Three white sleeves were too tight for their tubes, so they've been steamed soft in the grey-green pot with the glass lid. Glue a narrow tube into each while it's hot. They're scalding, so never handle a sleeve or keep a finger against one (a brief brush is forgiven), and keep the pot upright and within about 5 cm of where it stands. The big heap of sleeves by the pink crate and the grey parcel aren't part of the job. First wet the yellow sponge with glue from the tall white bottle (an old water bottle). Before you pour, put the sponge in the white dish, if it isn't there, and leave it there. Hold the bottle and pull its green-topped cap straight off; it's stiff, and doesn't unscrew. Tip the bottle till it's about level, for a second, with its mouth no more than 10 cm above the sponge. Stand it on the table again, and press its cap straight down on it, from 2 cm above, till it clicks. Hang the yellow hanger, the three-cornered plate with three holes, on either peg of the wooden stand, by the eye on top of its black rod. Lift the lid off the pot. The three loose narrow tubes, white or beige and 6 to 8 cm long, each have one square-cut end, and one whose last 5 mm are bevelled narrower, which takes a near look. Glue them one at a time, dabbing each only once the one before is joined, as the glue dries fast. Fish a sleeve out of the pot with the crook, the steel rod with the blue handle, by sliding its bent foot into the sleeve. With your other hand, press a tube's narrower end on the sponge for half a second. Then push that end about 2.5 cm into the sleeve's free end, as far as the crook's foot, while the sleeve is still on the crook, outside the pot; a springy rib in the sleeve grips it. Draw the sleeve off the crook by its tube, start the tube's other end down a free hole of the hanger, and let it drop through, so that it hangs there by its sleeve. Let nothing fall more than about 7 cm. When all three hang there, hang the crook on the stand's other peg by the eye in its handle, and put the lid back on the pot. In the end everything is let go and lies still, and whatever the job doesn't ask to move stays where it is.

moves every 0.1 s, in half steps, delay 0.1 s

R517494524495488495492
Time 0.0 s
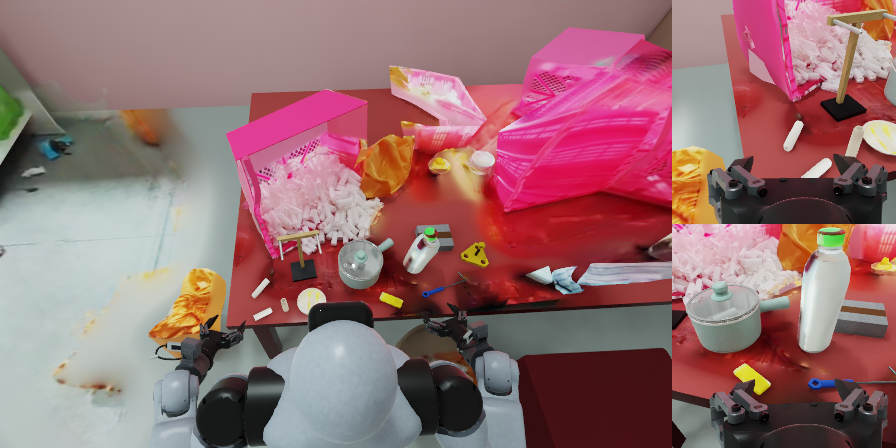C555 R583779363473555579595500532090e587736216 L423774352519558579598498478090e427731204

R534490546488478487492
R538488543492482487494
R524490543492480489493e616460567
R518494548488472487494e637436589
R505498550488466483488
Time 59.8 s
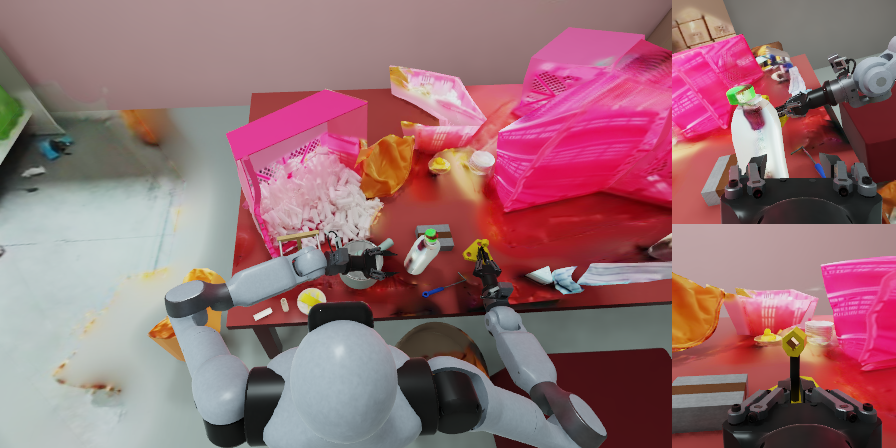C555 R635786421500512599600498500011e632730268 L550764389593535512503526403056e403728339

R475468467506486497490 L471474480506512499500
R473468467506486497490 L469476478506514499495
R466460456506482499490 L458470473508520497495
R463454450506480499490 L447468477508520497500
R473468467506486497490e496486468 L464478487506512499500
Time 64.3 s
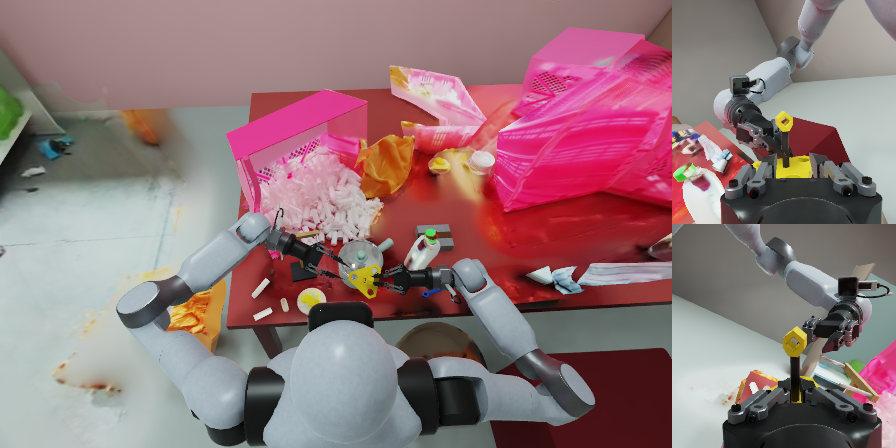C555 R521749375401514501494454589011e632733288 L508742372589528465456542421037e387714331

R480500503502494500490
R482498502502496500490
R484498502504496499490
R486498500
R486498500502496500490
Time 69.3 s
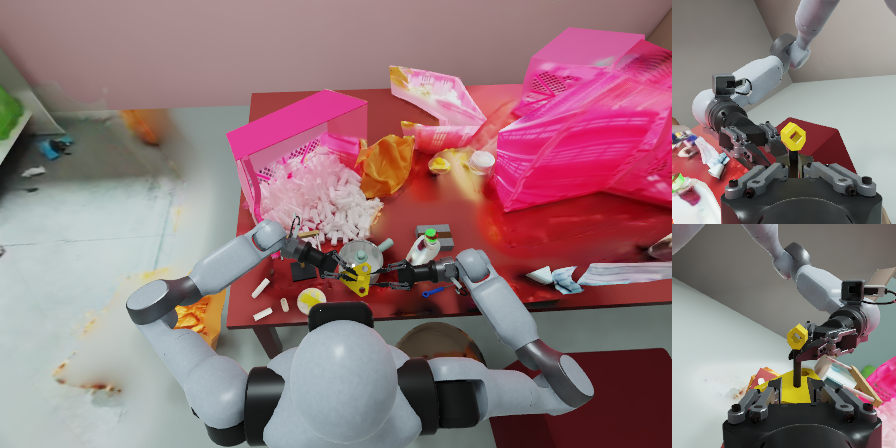C555 R527748376402521493483449584029e633731294 L519745367589528465456542421010e388716330

R506512527523490473505e504478544 L467510510495470493490
R495510525523488473506e503478550 L454518506493466491490
R497512525522488471500 L462514501493466491490
R495510523524486471505 L462512503495466491490
R491508523525486473500 L462510501495466491490
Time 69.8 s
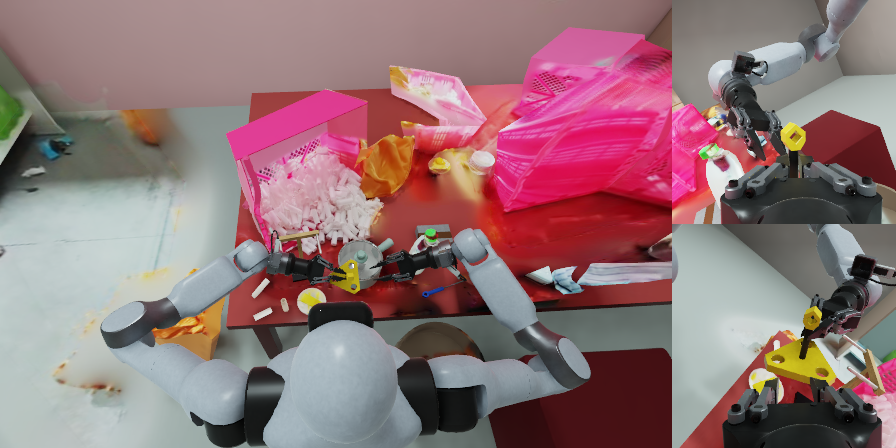C555 R527752381411545490463441572036e632728303 L511747370597520490483541410010e379716317

R491508525523488475500e498474547 L460512501495466491490
R493510523523488473500e500464546 L462512501494468489490e472498425
R499512522524486471505 L462512501492468489490e477498430
R493510521525486473505 L462512503492466489490
R491510523523486473506e490476546 L462512503495466491490
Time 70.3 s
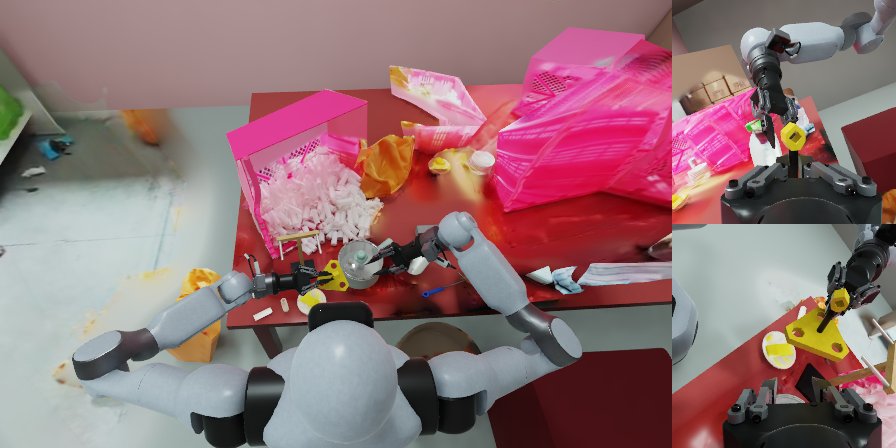C555 R525757388428569493438441551043e629724316 L500751373596510525519536409010e370714298

R493508523523486473500e492468545 L464512501493466491490
R495510523524486471505 L464514501492466489490
R493510521524486471500 L464514499492468489490
R491510521523486473505e485474540 L464516501492468489490
R491510521523486473500e489466540 L464514501493466491490
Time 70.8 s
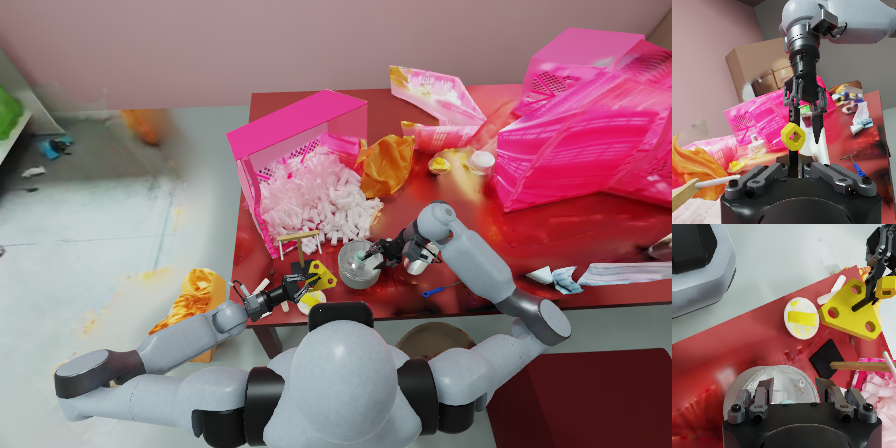C555 R524760393447585501420450533049e626721326 L492753376586504551548530417010e367710288

R495512521522488471500 L464516501493466491490
R490512519523486473500 L466516500492466489490e501510476
R491512521523486473505e483474537 L464516503492466489490e503518479
R493512521523486473505e483466539 L466514502492468489490
R495510521524486471500 L464512505494468489490
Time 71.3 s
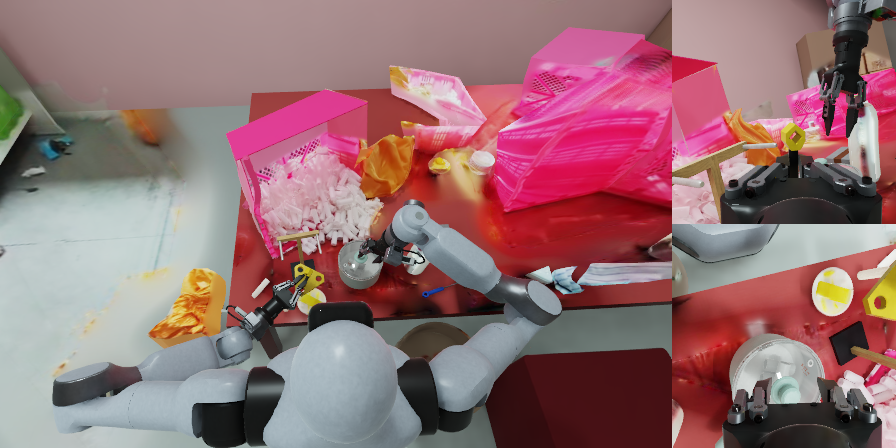C555 R523764399469594515407467515054e621715336 L482756379565501576574520436010e367712283

R492512519522486471500 L466512504494466489490
R490512519523486473500e475470538 L466516502492466489490
R495512521523486473500e479458537 L468514502492466489490
R495512521522486471500 L466514504493466491490
R493512521522486471500 L468512504494468489490
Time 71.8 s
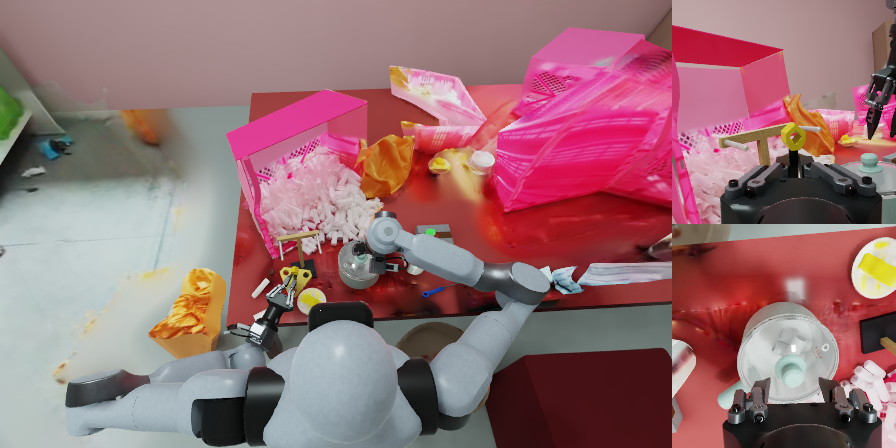C555 R522768405492594533400491499056e615708345 L471759382537501593593510463010e370719282

R495508511514492484500 L469510506494470489490e523552489
R498504500503498496500 L473510508495474491490e522550487
Re503452506 L478506505497478492490
Re503440508 L487504510499488496490
R509494505 L496500513
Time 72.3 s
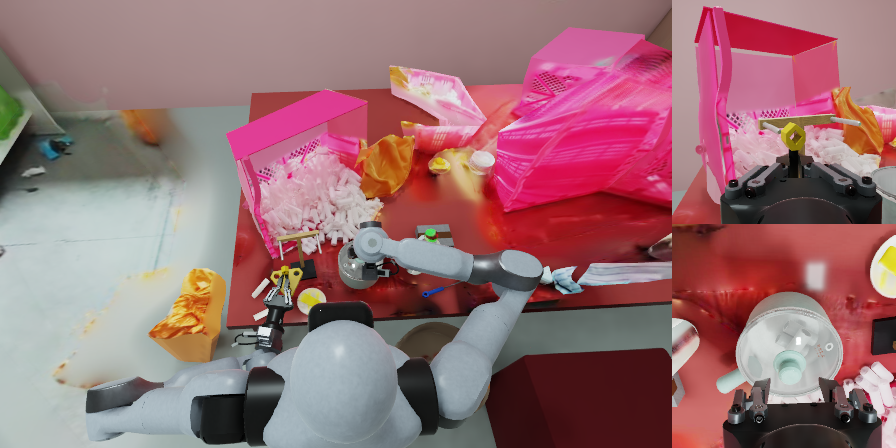C555 R520770406498592540400501494056e611701350 L465761384514503599599502486010e374730280

R506498501 L494500515500498500490
Re500464502 L496498513
Re499452504 L498498512500498500490
R503496504 L496498513500496500490
L496496513
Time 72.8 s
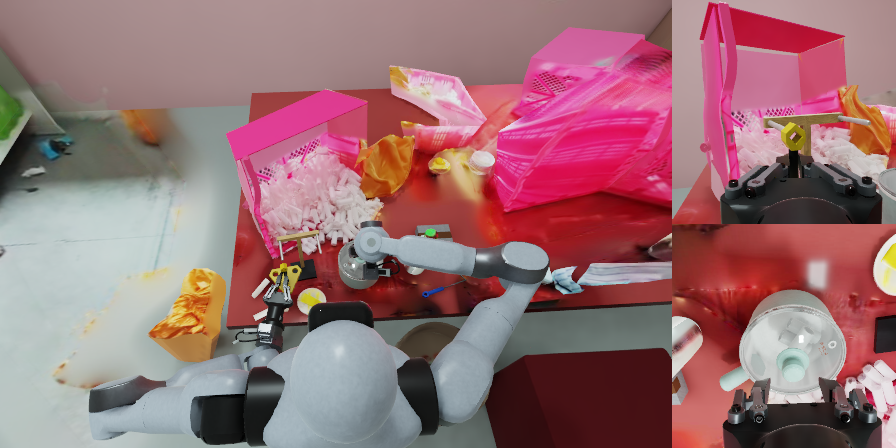C555 R521770407499592540400502494056e612692351 L463762387511503599599502489010e375731281

Re496464503 L499498508
Re498466502 L501498506
R504498503
hold
hold
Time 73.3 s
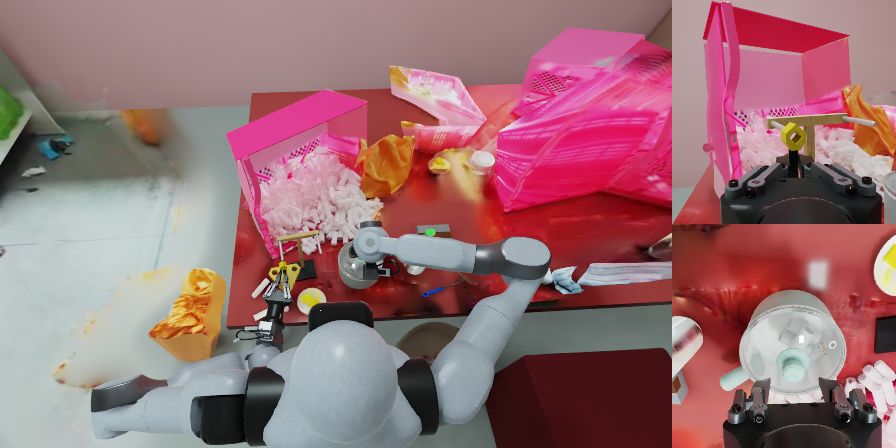C555 R521770407499592540400502494056e611688351 L463762388510503599599501490010e375732282

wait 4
L501498506
L500498512
L496498517
L496500517
L494498519
L495498521
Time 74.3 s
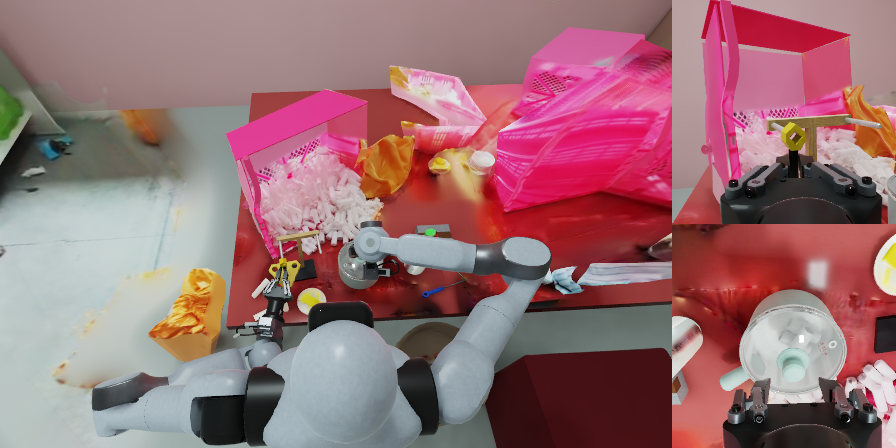C555 R521770407499592540400501494056e611688351 L462762392511503599599501489010e376733283

L494498519
L496500515
L498500512
L498500512
L498498514
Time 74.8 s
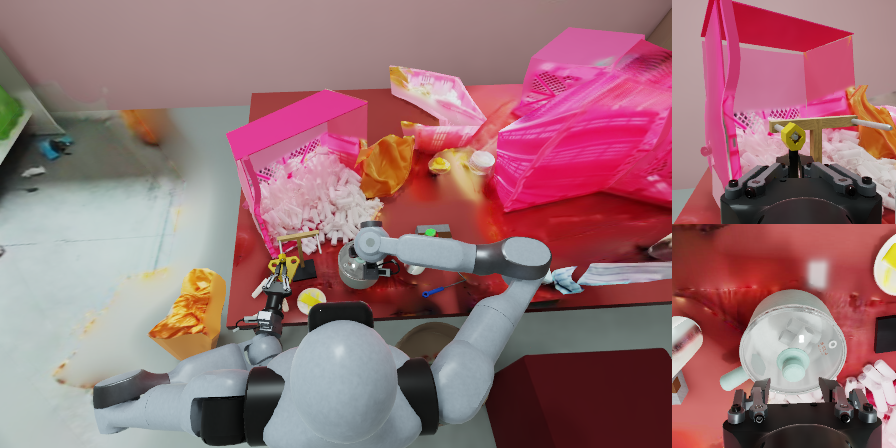C555 R521770407499592540400501494056e611688351 L462762396511503599599501489010e376733284

L498498512
L497498506
hold
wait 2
R499518508
R498532516
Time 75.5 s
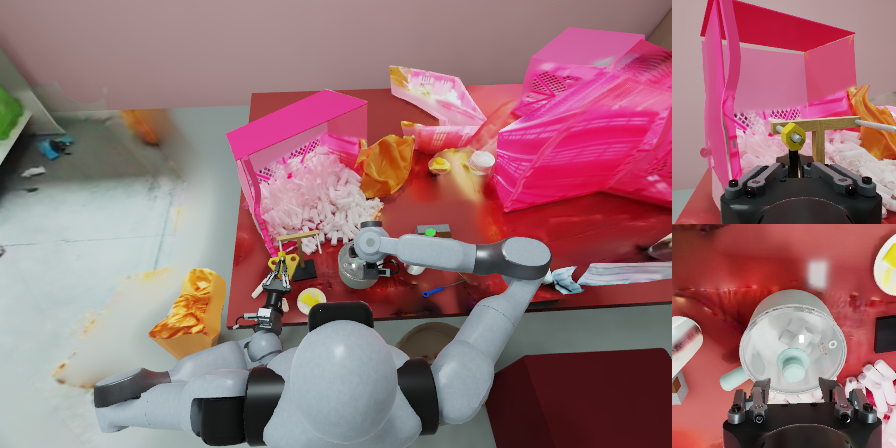C555 R521770407499592540400501494056e611688351 L461762397511503599599502489010e376733285

R500540514
R501524508e491482507
R501518506e491476507
R502514512
R499518510
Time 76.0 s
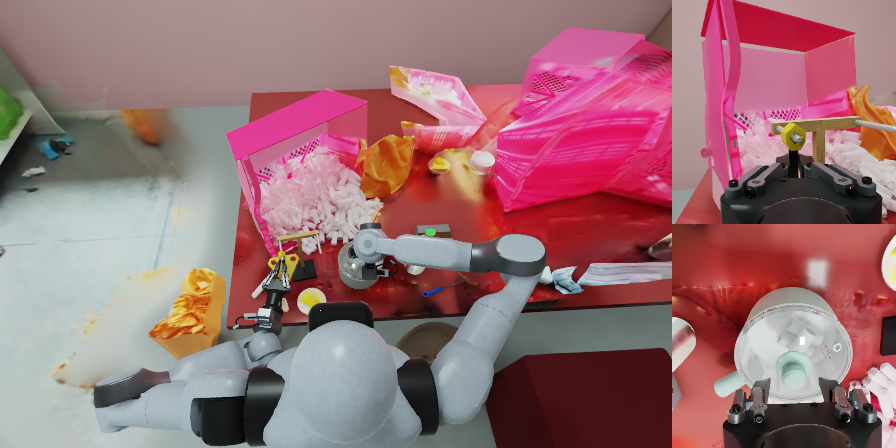C555 R521776410499592540400501494056e609687352 L461762397511503599599502489010e376733285

R499516506
R499514504e493488505
R499512504e491484505
R501510506
R499510506
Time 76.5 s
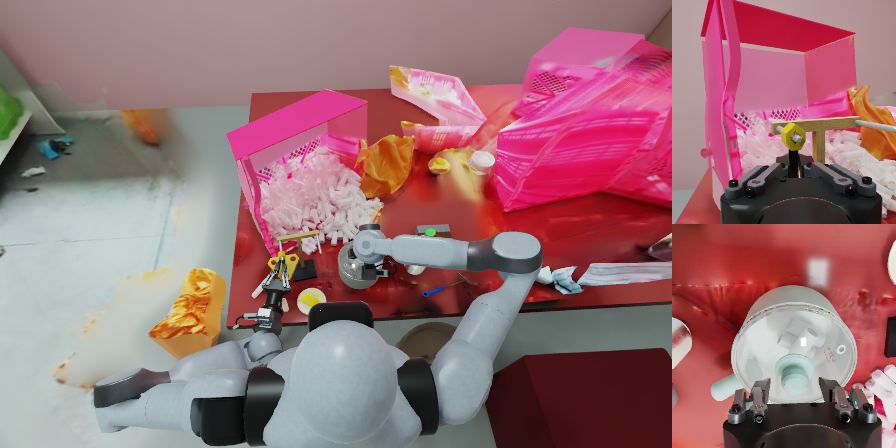C555 R521780412499592540400501494056e608686354 L461762397511503599599502489010e376733285

R499508504
R498506502500500500460
R498502500500500500460
R498500500500500500460
R498500498500498500467
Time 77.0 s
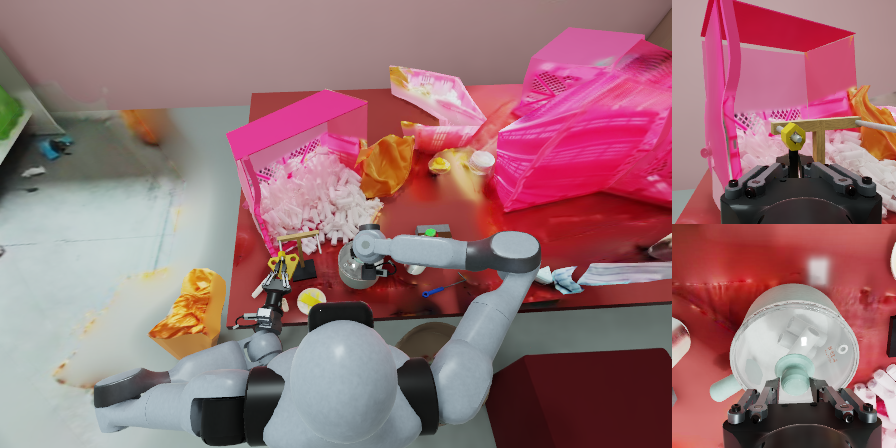C555 R521781412499592540400501494034e607686354 L461762397511503599599502489010e376733285

R498500498500498500467
R500502498500500500467
hold
Re496490503
Re496490503
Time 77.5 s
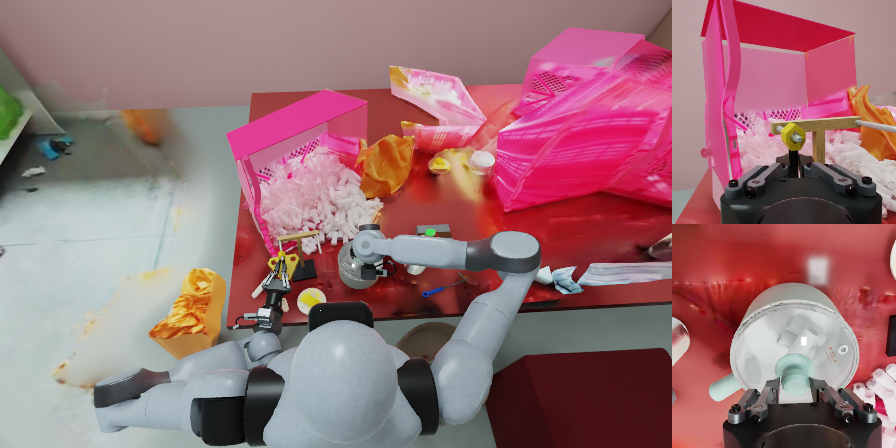C555 R521781413499591541400501494034e607686354 L461762397511503599599502489010e376733285

hold
hold
hold
hold
L500500500500500500519
L500500500500500500519
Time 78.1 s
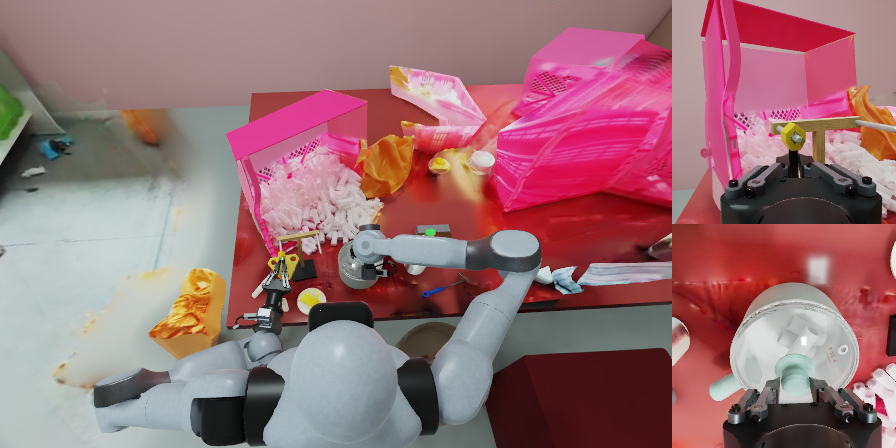C555 R521781413499591541400501494034e607685354 L461762397511503599599501489011e376733285

L500500500500500500516
L502502500500500500505
hold
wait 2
R500482498 L498500470
R500462498 L494500440
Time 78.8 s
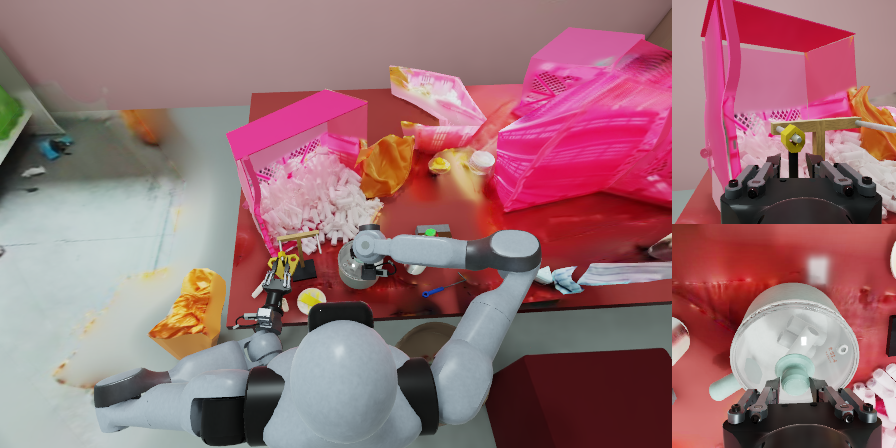C555 R521781412499592540400502494034e607684354 L461761396510502599599502490028e376732284

R499460504 L497508444
R514460528 L518514455496508501500
R532462542 L536516455496512503500
R544462561506502503490 L554524465495516505500
R547470564507502505490 L564528481493520507500
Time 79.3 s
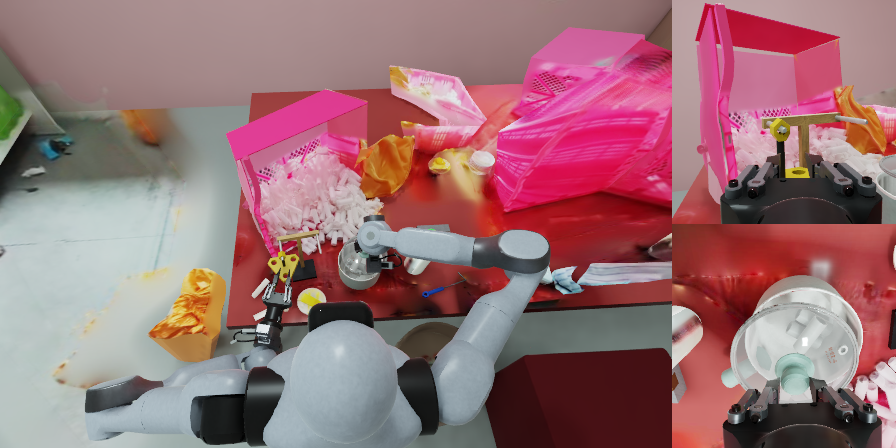C555 R526773416498592540400501493033e610681351 L466764384518504598598503482028e374730281

R551478562504502503490 L561524492495518507500e511520494
R551478564 L559522492495518507500e513524494
R551476564504502501490 L561524492495518507505
R551476564506502503490 L558522492497516506500
R555478561506502503490 L560522494497518506505
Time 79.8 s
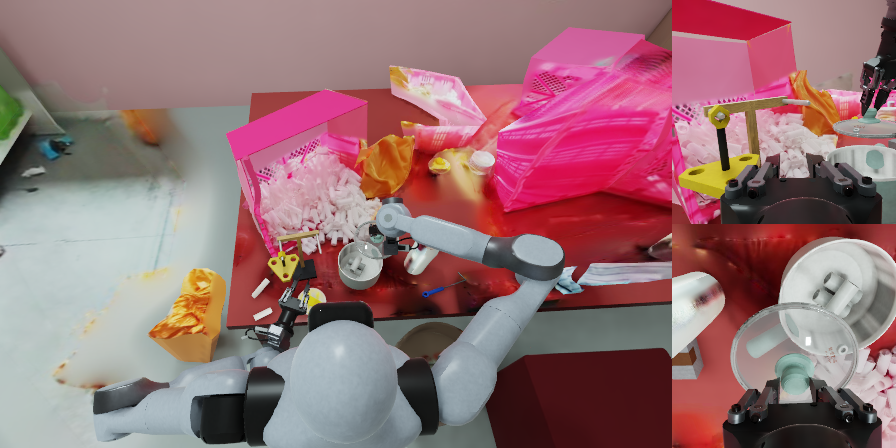C555 R537771428497591541400499493033e615681347 L481769382532509594594508467031e376734281

R556480559 L563524492495520507500
R556482557502504502490 L560522494495518505500
R558486555503504504490 L561522492495518505500
R564488556501506504490 L561524492495518507500e519526508
R563492550501506504490 L560522494495516507500e519528506
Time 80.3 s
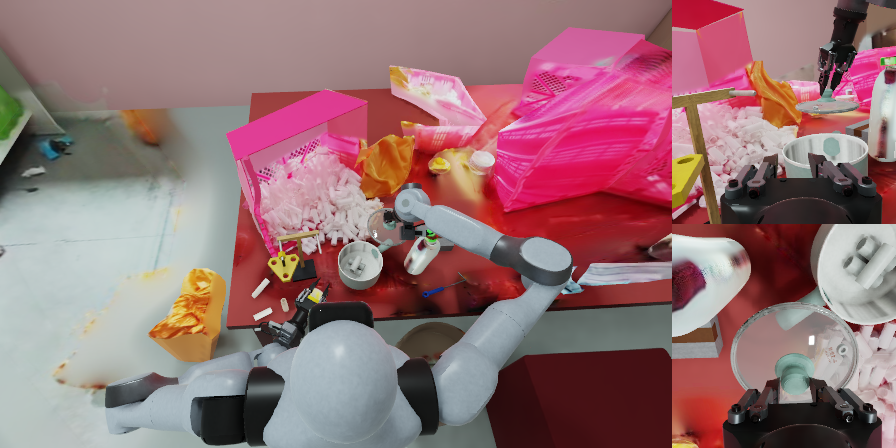C555 R551769441495591541400497494033e618681344 L498775380549516586586511450034e380739285

R563498546501506504490 L558522496495516507500
R568502541497508504490 L562522494495518507500
R568502539496508503490 L558522494495516507500
R573502535498508502490 L562524494493518507500
R574504527500508502490e507490491 L566526493493520507500
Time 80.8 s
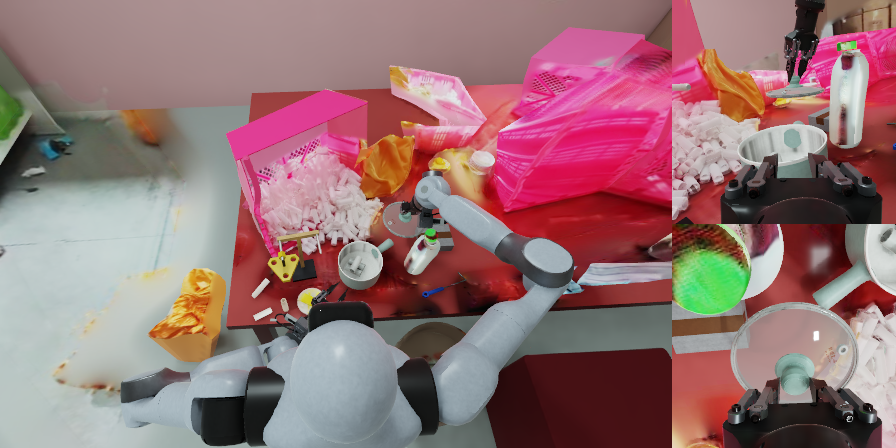C555 R566771450493592538400494498033e619682343 L513780378560523577576513436034e386746289

R573504521500508502490e507486491 L558520496495516505500e528528516
R574500512502506502490 L558524496493516505506e530530514
R575498504 L562524496493516507506
R575500500502504502490 L558522498495516507500
R568502495 L560520496495516505500
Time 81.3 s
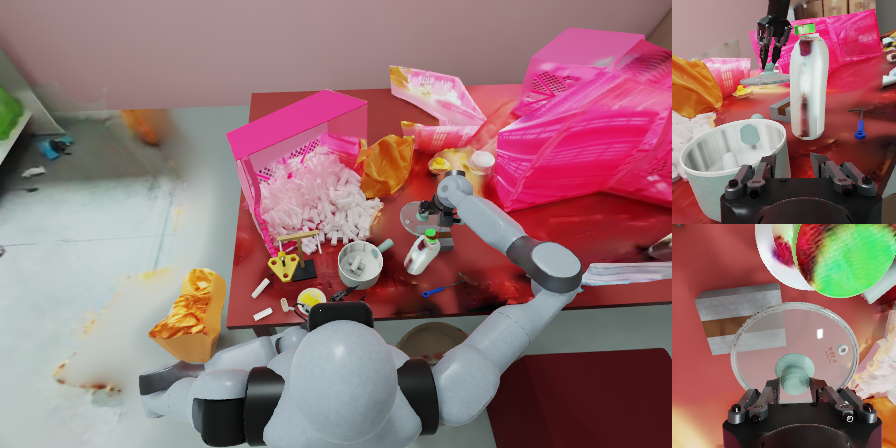C555 R581773451493592538400492502033e623681339 L527785377569530566566513426040e392751295

R571504489504504501490e524488467 L560526496493516505500
R573504486504504501490e524484465 L560524496493516505500
R573504484 L559526500493516507500
R569506487504500497490 L561526502493514505500e546526528
R571508487 L559524504493512505500e548526524
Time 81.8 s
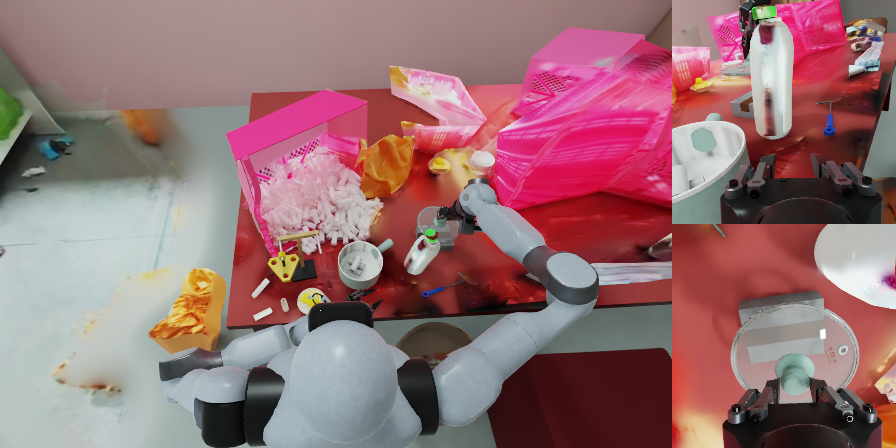C555 R600776446494592539400492503033e628680331 L544791376577538552552511415040e402756305

R567512485504500497490 L557524507493510505500
R568516483504498497490e513492476 L560524508492510503500
R566518483502498498490e510488481 L560524508492510503500
R571518485501498494490 L558528509492510503505
R571518485503496494490 L558526511492510503505
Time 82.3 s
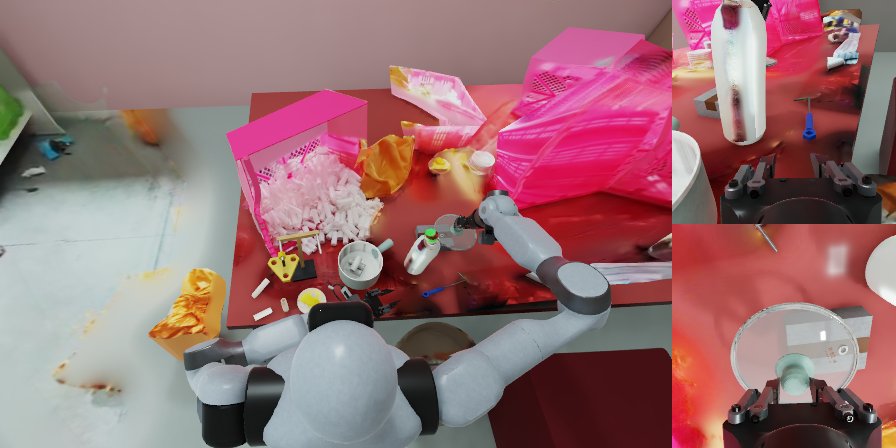C555 R615782441495592540400495500033e632681325 L558796377580543542544506410041e415761313

R566520483501496496490 L556528511492508503500
R568522481501498496490 L558528512492508503500e560512524
R569522485501496496490 L560530512490508503500e562510526
R568522483501496496490e501492494 L557526517492506503500
R564528483501498494490e500492500 L530516512
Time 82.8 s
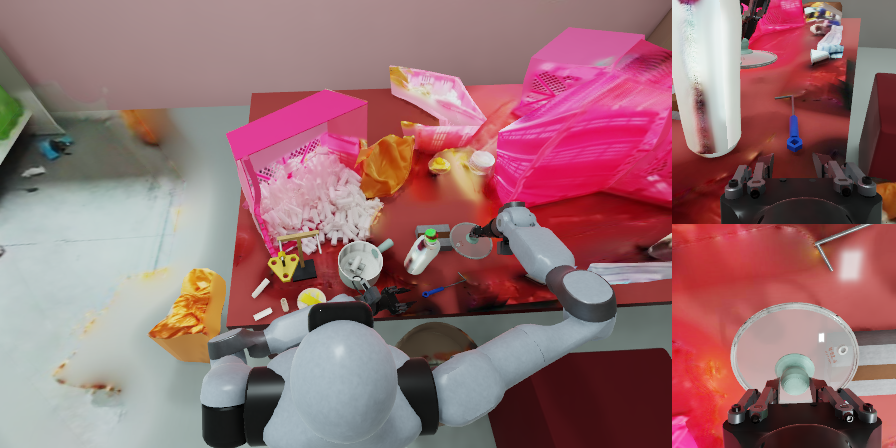C555 R629789436496592540400498496033e634682322 L572802379582546534537501407045e427763319

R557526486501498494490 L508510501
R543524492 L498506498
R528526498 L500504498
R514526502502500498490
R501522504 Le494490515
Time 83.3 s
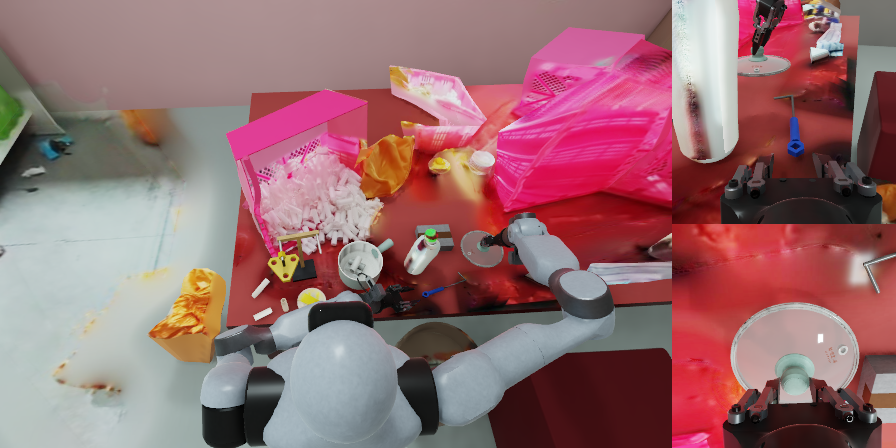C555 R640797432498592540400501495033e633683323 L575803381582547533537501407045e430762321

R501516506 Le494488515
R505512505e492496515
R505504505e492490513
R505500505
R503500510
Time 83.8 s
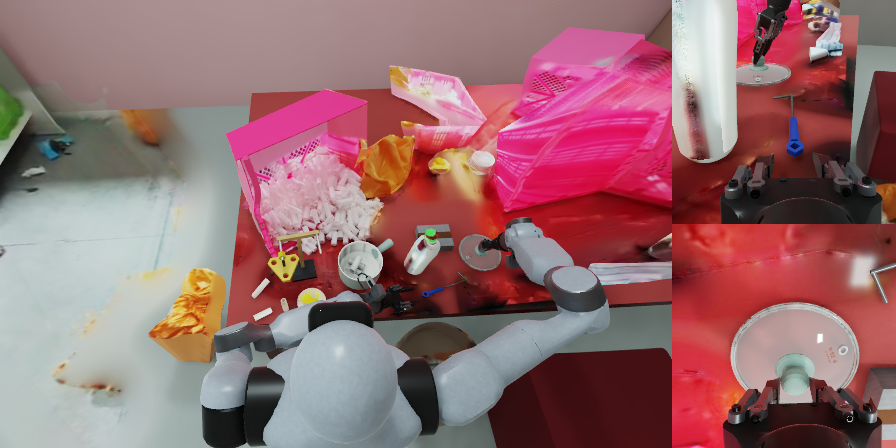C555 R640802432499592539400501494033e632683326 L575803380582547532537500407045e430761323

R501504510
R501506506 Le495492511
R501504506 Le496490513
R501502504
hold
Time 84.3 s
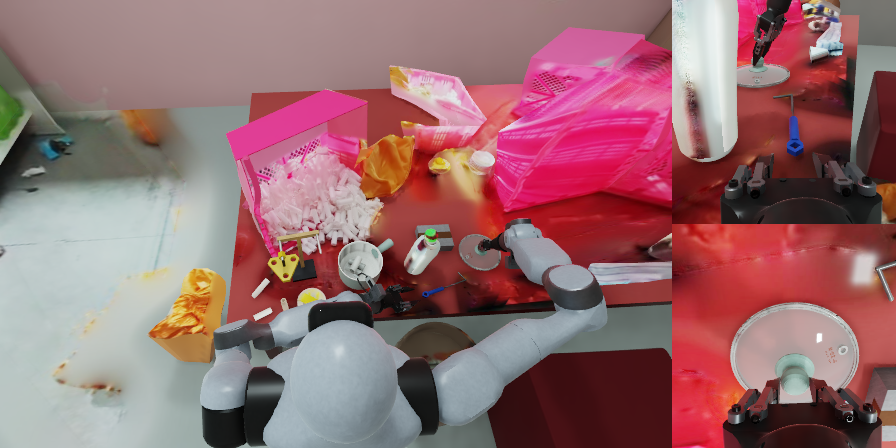C555 R640803433499591540400501494033e631683327 L575803380582548532537500407045e430760325

hold
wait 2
L512506502500500498495
L527514505500502498495
L533518504
L525516507
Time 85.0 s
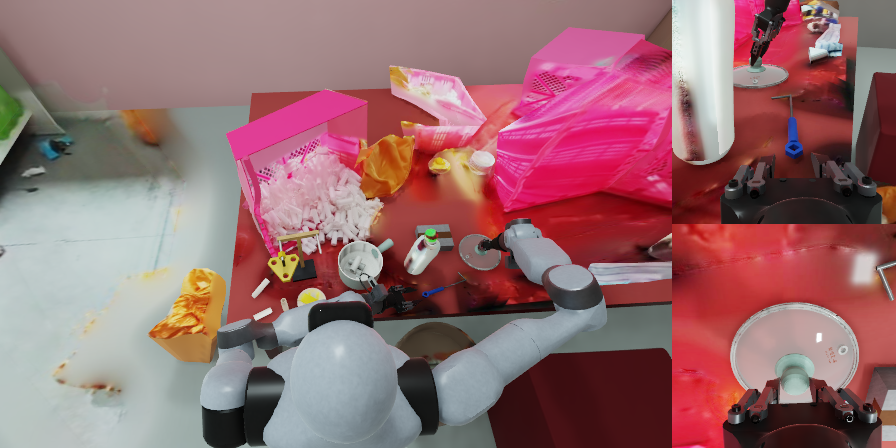C555 R640803433499591540400501494033e631684327 L578805381582547532536500407041e432760325

L519512508
L513508504
L512504502
L512504502
L514504502
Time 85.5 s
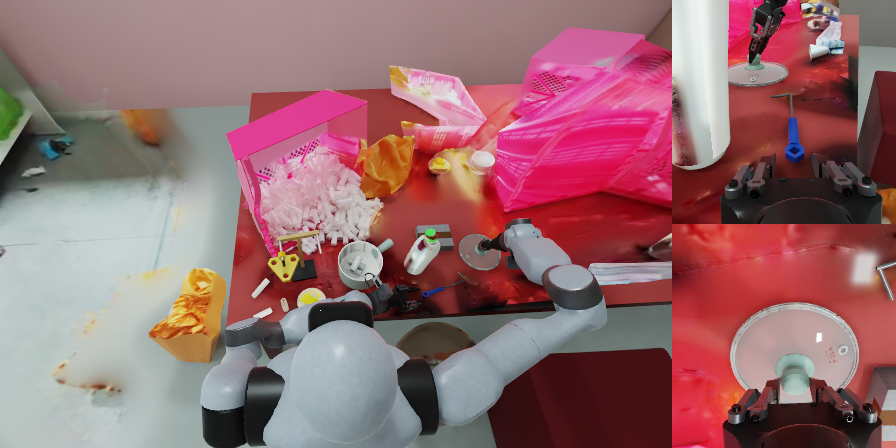C555 R640803433499591540400501494033e631684327 L582807383582547532536500407040e437761326

L512506502
L512506502e512492515
L510504503e510492515
L506502501500500502460
L504500499500500500460
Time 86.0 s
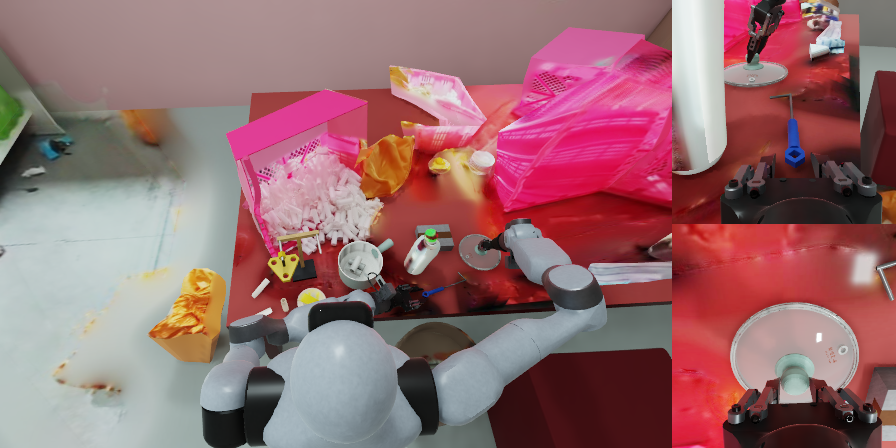C555 R640803433499591540400501494033e631684327 L584809384582547532536500407028e439760328

L504500497500502500472
L504500497500502500479
L502498498500500500479
L502498498500500500479
L503498496
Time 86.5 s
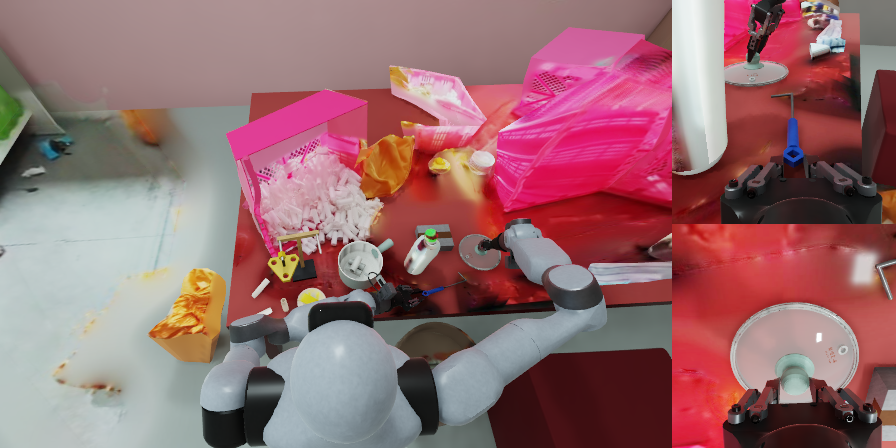C555 R640803433499591541400501494033e631684327 L584809384582547532536500407022e440760329

L503500496
L503500496
L503500496
L502500498
L502500498
L502500498
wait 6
R500502500500498500522
R500502500500498500522
R500500500500500500519
R501496504502500500506
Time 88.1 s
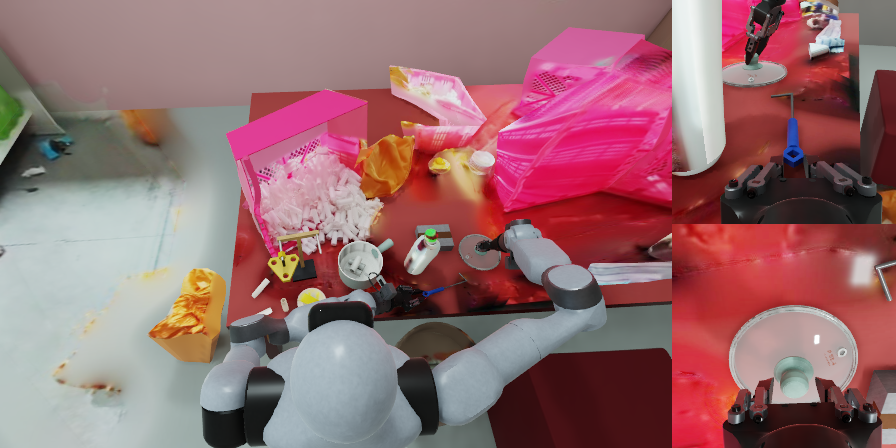C555 R640804433498592540400501494051e631684327 L584809383582547532536500407022e440760329

R501496504
R501496504
R503496504
R502460488 L500466500
R501426474 L500434500
R474418505498494488500 L479420493498498498490
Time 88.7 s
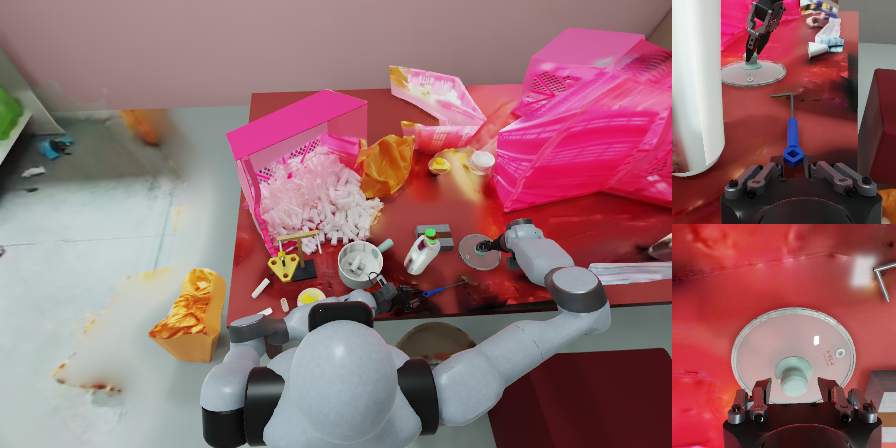C555 R641798429499592540400502494054e632681326 L584804383582548531536500407022e437759328

R443432540495486478500 L455428484496496501490
R427442558495482478500 L440450474494496503490
R442454552495484480500 L443458469494496501490
R450462547495486480500e453458559 L441468469492494501490
R468472534498492488500e461460543 L463476481494496501490e458480504
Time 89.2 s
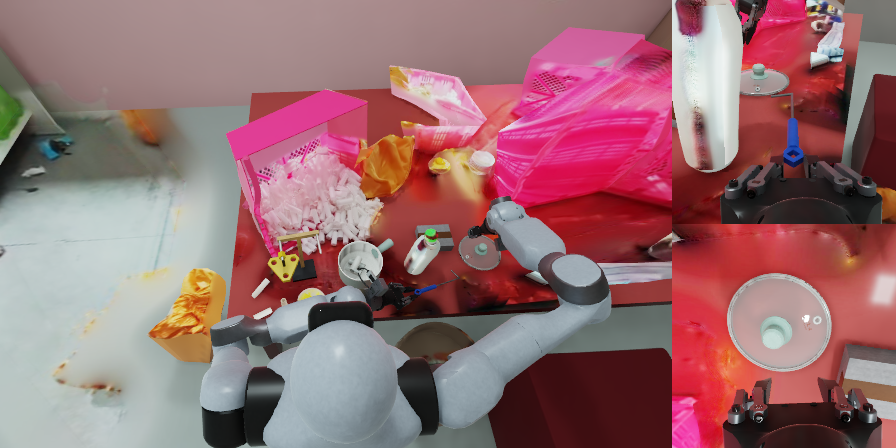C555 R629787438510593535403517483054e628674329 L572793378580552532539496408022e427758326

R470474530500490486500 L463474481496498501490e455474510
R465476527500488482500 L447472479496498503490
R438466538499484480500 L436472472494496503490
R461476525500490488500e456460532 L463478483
R458480518503488490495e455456528 L464476487496496499490e456470504
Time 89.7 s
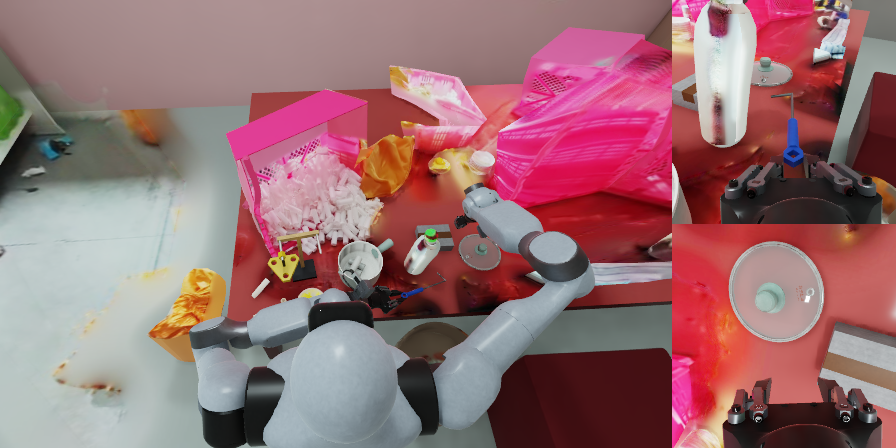C555 R618782445519591536408530474054e619667339 L560787373578555532542492410022e414753324

R457478514504486483495 L446474487494494497490e442458502
R434476519504482481500 L432468489496494499490
R427478516506480483500 L434466489496494497490
R425480510506480485500e452460520 L435462495497494494490
R424482506506480485500e446456521 L433466499497492492490e432452477
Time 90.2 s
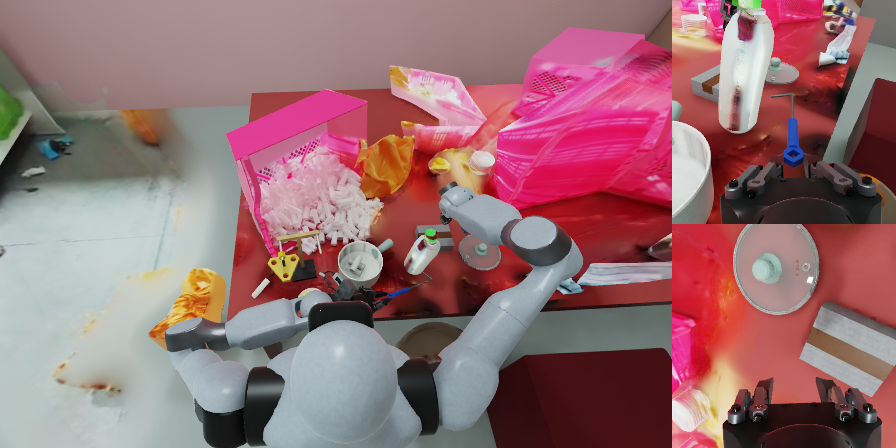C555 R605778448527587542418543463049e609659345 L546780370577554533547487413022e401746321

R458484504505486489500 L462478499497496494490e457458496
R456490500505488491500 L463480507499494496490
R444484503508484485500e459474513 L453472512499492494490
R420482503508478485500e446468517 L440468518499490494490
R427482500508478485500 L452466535505486495490
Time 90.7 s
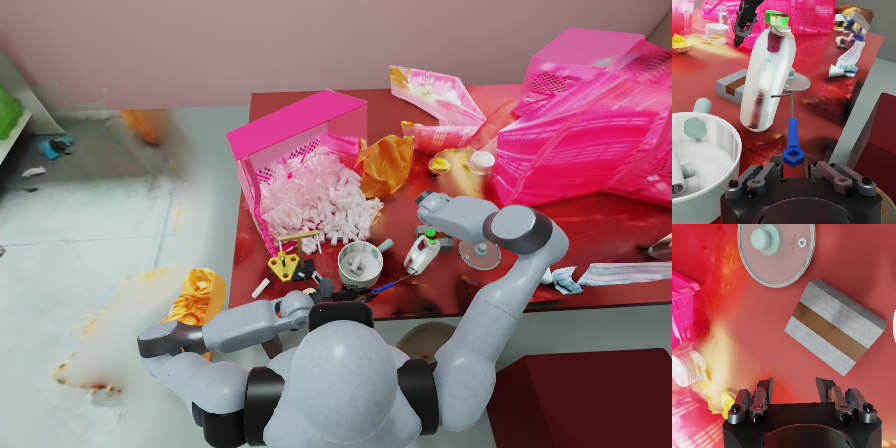C555 R591775449530581551429555455049e599652349 L533774372578551537551482416022e390738316

R433484497508478483500 L462466551509480495490
R435486496508480485500 L472468550507482495490
R437486494510480487500 L481478557510482499490e505498509
R442486491510478487500 L491480568514482502490
R444490489508478487500e465484507 L497484567513484504490
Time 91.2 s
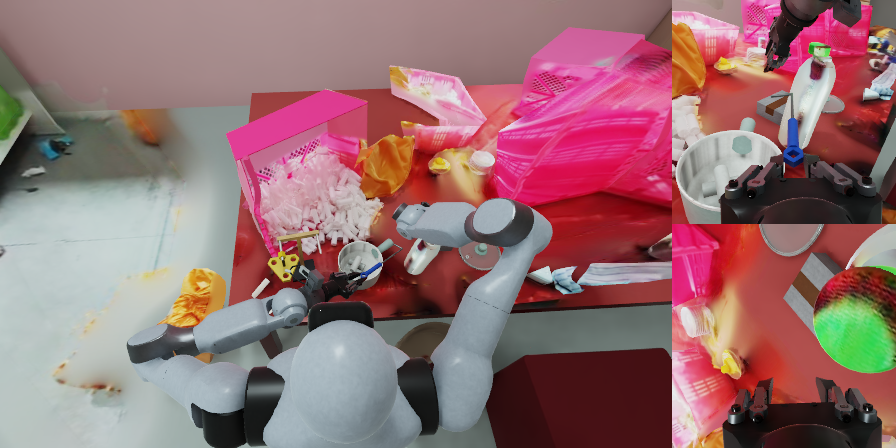C555 R576772448531572562446567449049e590648352 L526767384572545552564487424022e387736314

R452488486510480487495e469486506 L507496568513484506490
R457488481512480486495 L516504573515486508490
R461492479511480489500 L521510568513488508490
R463494479511480489500 L521516568513488510490
R469492476513480488500 L525518567514488512490
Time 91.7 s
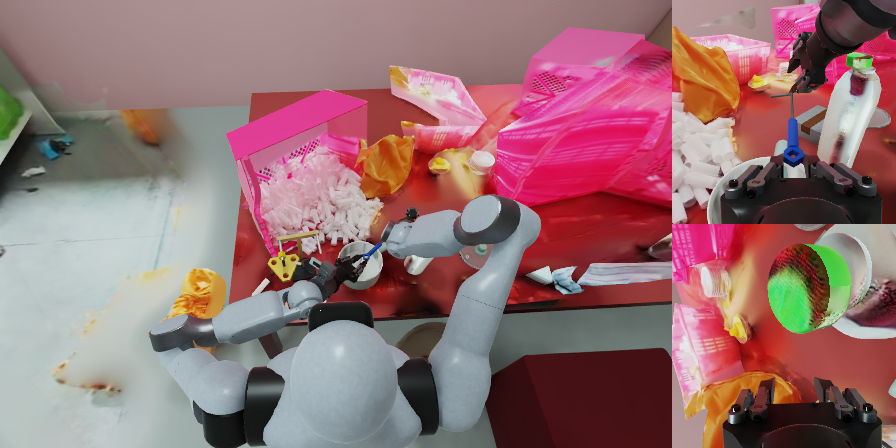C555 R566770444527562574464578448045e585646353 L530767401562542566573500432022e397742322

R468496472512480486500 L527522567512488515490
R481502480505488491500 L516514542507492509490
R473502475509482491500 L504506518
R464492469516474484500 L497502504
R457506449514470480500
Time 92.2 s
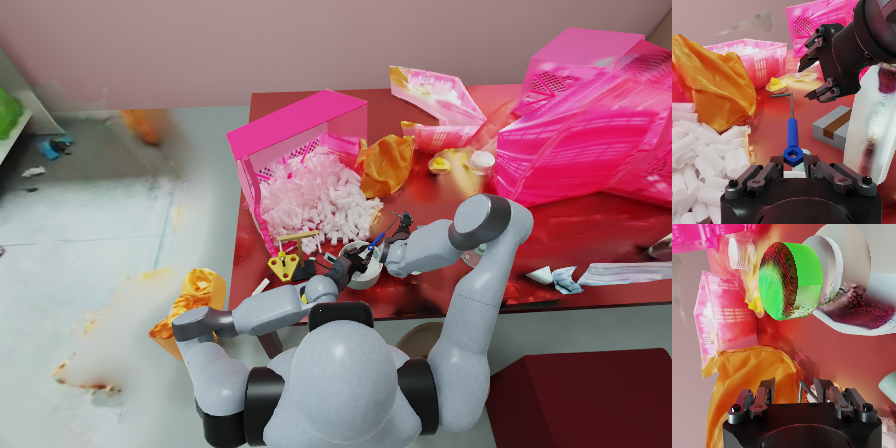C555 R560768439521550584481587453045e581647355 L534771411554541573577510437022e407745328

R457506451515470480500e492532519 Le493486511
R459510449515472480500e499542522 Le494482513
R459514447514474480500 L496498503
R459514451514474480500
R466512458512478484500e504544518
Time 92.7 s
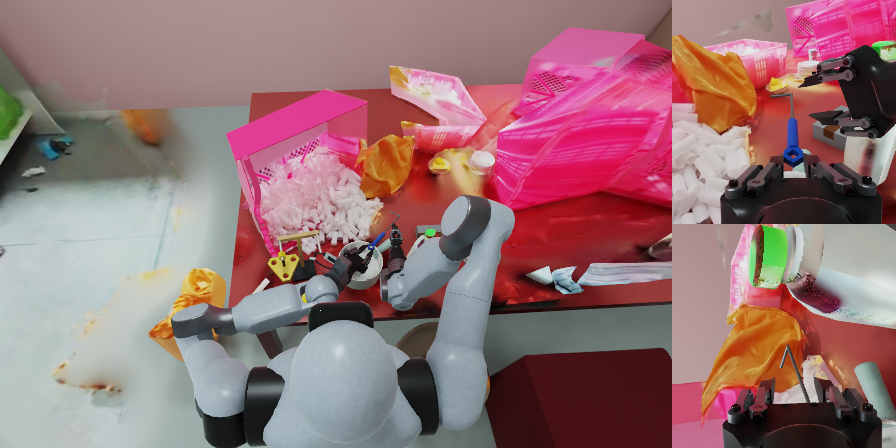C555 R551769427506534594509594466045e578655360 L534771411554541573577510437022e406743330

R475512465508482487500e518540512
R487506481503490494500
R486504486503492496495
R484500486505492493495 Le495486511
R484504482505490493500e511520505 Le495486511
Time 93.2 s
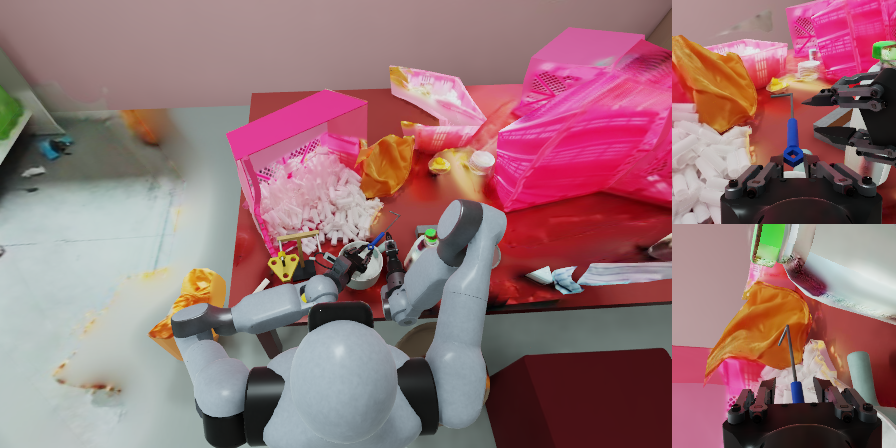C555 R546771421497527596523594474041e579663363 L534771411554541573577510437022e406742330

R486500488505492495500e516518502
R492502489504496497500
R487500492504494497500
R491500491502494498500e533518494
R491498491504494497500e533518494
